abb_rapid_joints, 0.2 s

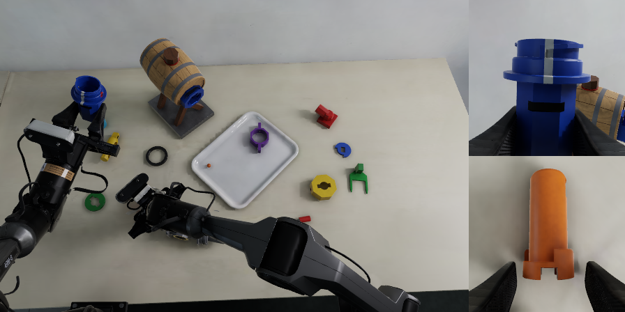R joints 65 140 -107 -13 40 29, 267 192 21, 32 29 -90, 71 -70 2, 58. L joints 11 82 -29 32 -55 -9, 391 271 299, 96 -28 7, -26 -94 -23, 41. Camera 2 -4 857, 44 -1 -90, -3 -100 0
T_ROB_R: MoveAbsJ [65.3,140.4,-107.0,-13.5,39.7,28.8], vmax, fine, tool0;
T_ROB_R: g_MoveTo 58.4;
T_ROB_L: MoveAbsJ [10.7,82.4,-29.4,32.0,-54.7,-9.0], vmax, fine, tool0;
T_ROB_L: g_MoveTo 40.9;

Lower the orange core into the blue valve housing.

T_ROB_R: g_MoveTo 25.1;
T_ROB_L: g_MoveTo 28.0;
